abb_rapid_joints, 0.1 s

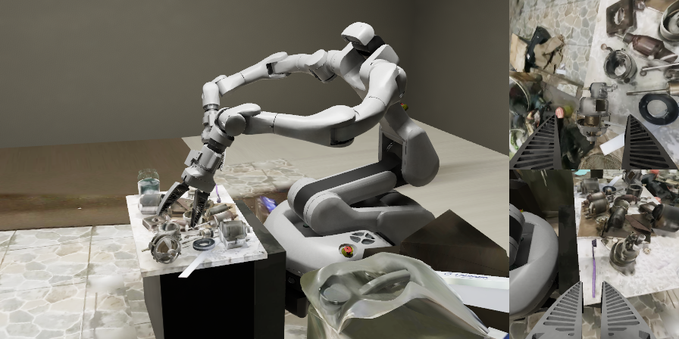R joints -4 -85 -62 -96 37 -7 65, 468 -290 84, 12 60 -79, 98 -20 0, 33. L joints -16 39 70 -86 17 51 -59, 738 217 127, 52 1 -85, -84 -15 -52, 114. Camera 1020 1686 823, -32 -88 -34, -94 34 0
T_ROB_R: MoveAbsJ [-4.3,-85.5,-61.6,-95.6,37.2,-6.9,64.8], vmax, fine, tool0;
T_ROB_R: g_MoveTo 32.6;
T_ROB_L: MoveAbsJ [-16.4,39.3,69.6,-85.9,16.6,50.5,-59.4], vmax, fine, tool0;
T_ROB_L: g_MoveTo 113.7;

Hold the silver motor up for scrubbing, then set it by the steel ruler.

T_ROB_R: MoveAbsJ [-3.7,-86.1,-61.2,-96.1,37.7,-7.3,65.2], vmax, fine, tool0;
T_ROB_R: g_MoveTo 33.3;
T_ROB_L: MoveAbsJ [-17.1,40.2,69.7,-87.7,16.8,51.6,-60.4], vmax, fine, tool0;
T_ROB_L: g_MoveTo 114.4;
